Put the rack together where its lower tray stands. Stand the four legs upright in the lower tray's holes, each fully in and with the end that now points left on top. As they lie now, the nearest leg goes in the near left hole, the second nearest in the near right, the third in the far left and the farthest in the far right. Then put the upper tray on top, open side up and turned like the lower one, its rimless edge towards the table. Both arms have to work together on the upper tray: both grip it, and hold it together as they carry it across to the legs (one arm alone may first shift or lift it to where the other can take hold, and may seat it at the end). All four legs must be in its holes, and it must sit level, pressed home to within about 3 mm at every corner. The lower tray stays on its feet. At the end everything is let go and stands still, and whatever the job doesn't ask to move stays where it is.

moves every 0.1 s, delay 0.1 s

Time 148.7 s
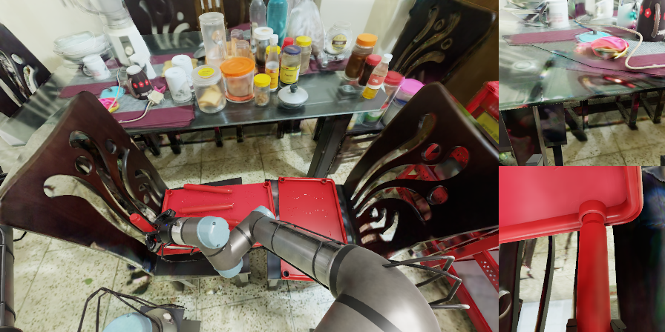C553 R408671315416550521476502403027 L323622345505552586600502493087

hold
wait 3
R502502500
R503503499
R503506499
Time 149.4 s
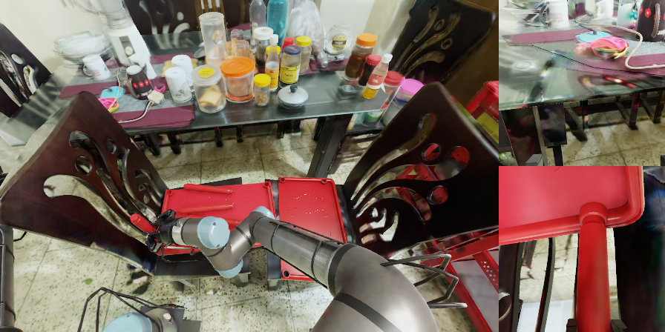C553 R408672315416550521476502403027 L323622345505552586600502493087

R502507500
R501506500
R501505500
R500502500500500500523
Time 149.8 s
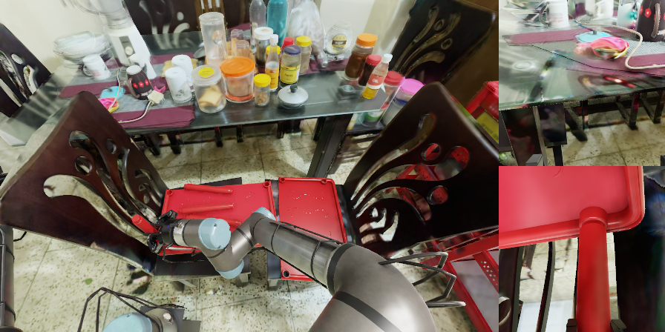C553 R409673315416550522476502403027 L323622345505552586600502493087

R500501500500500500523
R501499500500500500523
R502499500500500500523
R512496497500500500519
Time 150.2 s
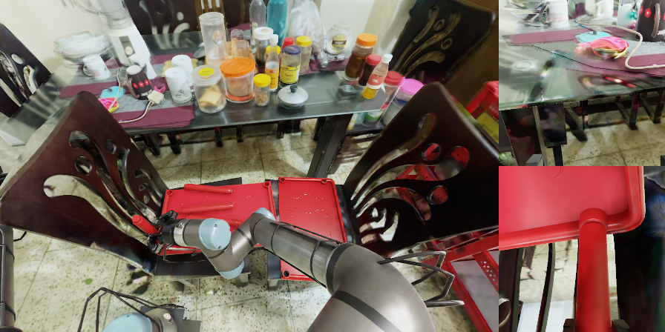C553 R409673315416550522476502403039 L323622345505552586600502493087

R523494494
R543490494499500497500
R559487495498500494500
R559493511496500484500
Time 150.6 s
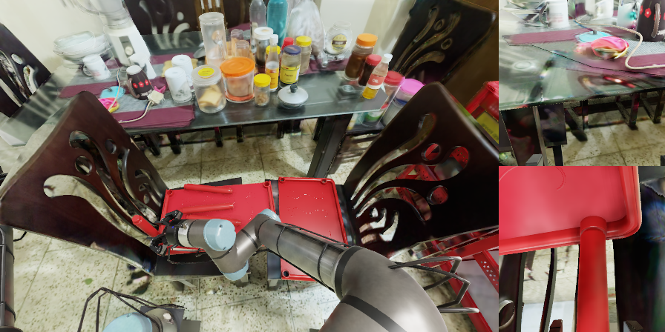C553 R414673315417551522476502403050 L323622345505552586600502493087

R553499527494500474500
R544505542492499466500
R536508552491499460500
R533510557490499458500
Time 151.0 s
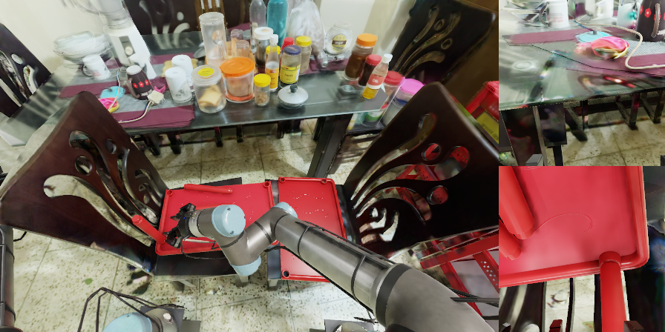C553 R427673320428567519476502403050 L323622345505552586600502493087

R531510559490499456500
R530511560490499456500
R530511561490499455500
R529511561490498455500
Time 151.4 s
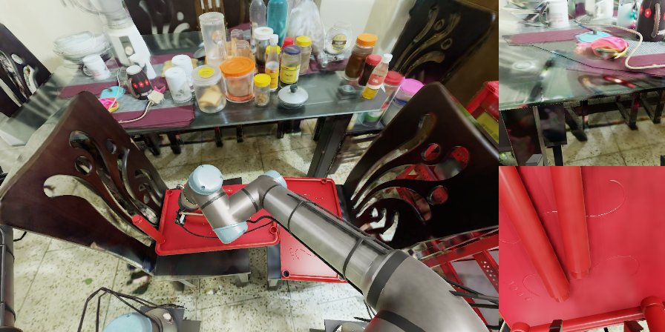C553 R434676335456589512478502403050 L323622345505552586600502493087

R529511561490498455500
R529510561490498455500
R529510561490498455500
R528509559490499456500
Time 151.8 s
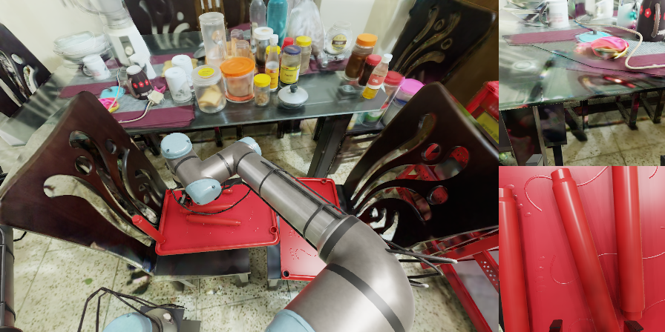C553 R441679350492600504479502402050 L323622345505552586600502493087

R527509557490499458500
R523508549492499464500
R519506541493499470500
R514504527495499479500
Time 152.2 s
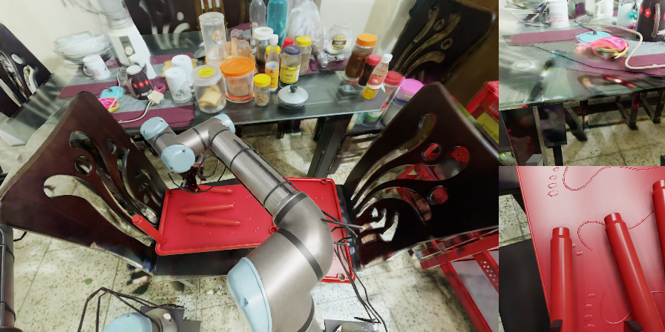C553 R447681364526596495481501402050 L323622345505552586600502493087

R509503516497499487500
R505501508499500493500
R502500503500500497500
hold
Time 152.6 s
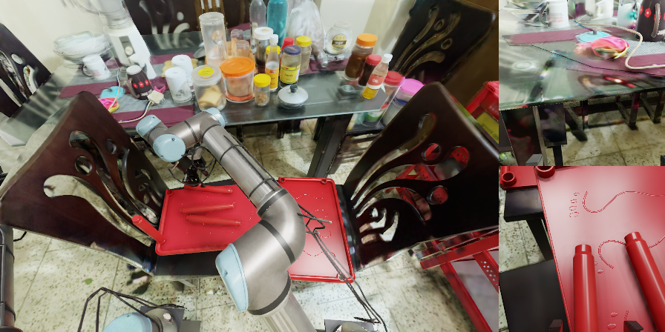C553 R450682369539592493482500402050 L323622345505552586600502493087

hold
hold
hold
hold
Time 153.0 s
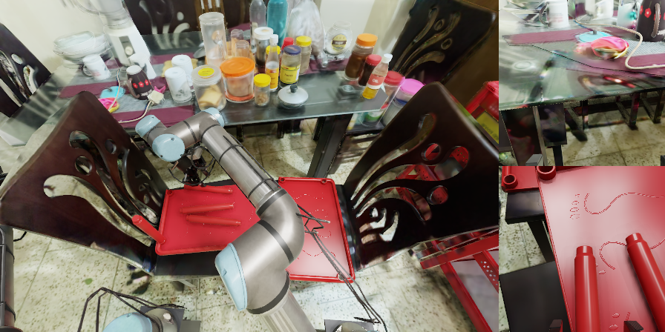C553 R450682369540591493481500402050 L323622345505552586600502493087

R498508500500499500500
R496515501499498500500
R494528502499497500500
R492538503499496500500
R494542503499496499500
R495541502
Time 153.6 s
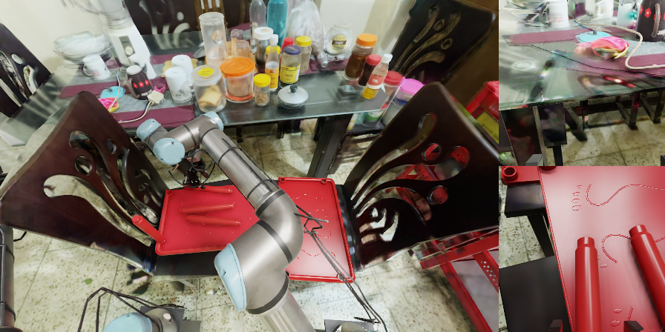C553 R448687370540591493483500401050 L323622345505552586600502493087

R497538501
R499535500
R500526500
R500518500
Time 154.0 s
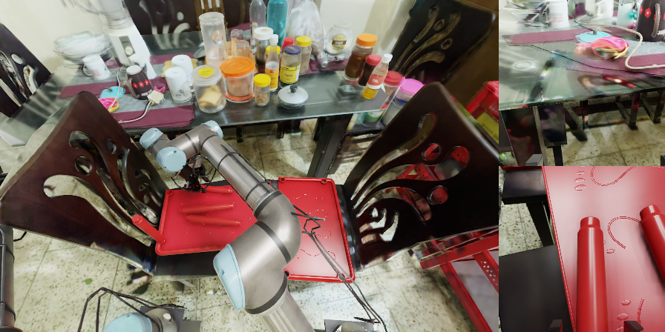C553 R447696370541591494485500401050 L323622345505552586600502493087

R500511500
R500505500
R500503500500500500463
R500501500500500500463
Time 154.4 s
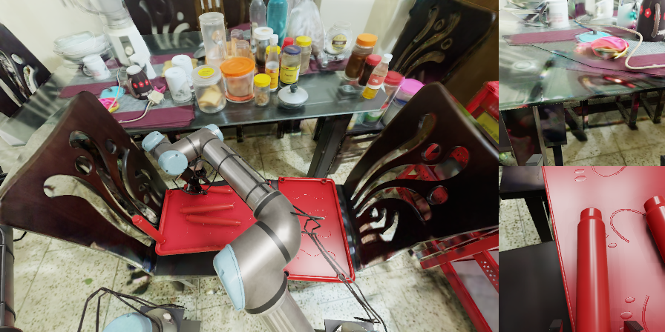C553 R447699370541591494485500401050 L323622345505552586600502493087

R500501500500500500460
R500500500500500500460
R500500500500500500462
R500499500500500500473
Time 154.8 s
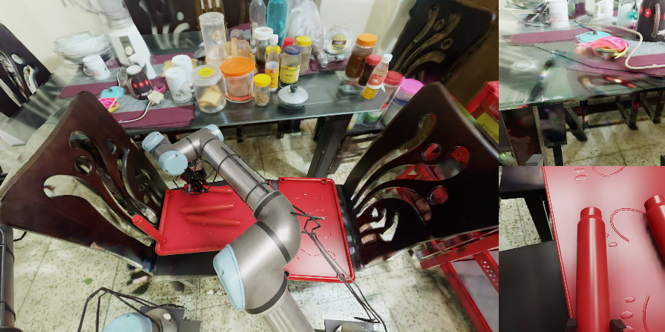C553 R447700370541591494485500401027 L323622345505552586600502493087

R500499500500500500473
R500500500500500500473
R500488500
R500477500
R505454500502501503490
R509436501504503506490
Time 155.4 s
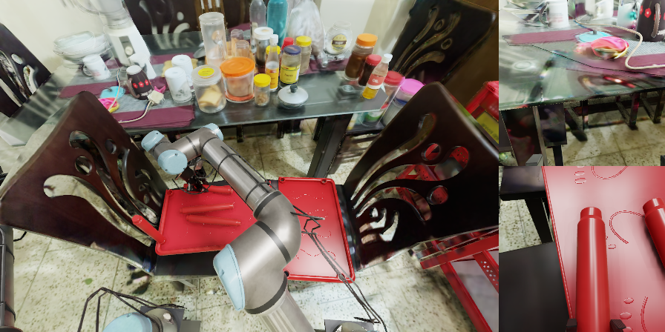C553 R447698370541591494485500401027 L323622345505552586600502493087

R522433502509507515490
R534434503514511523490
R544448503518514529490
R551459503520516533490
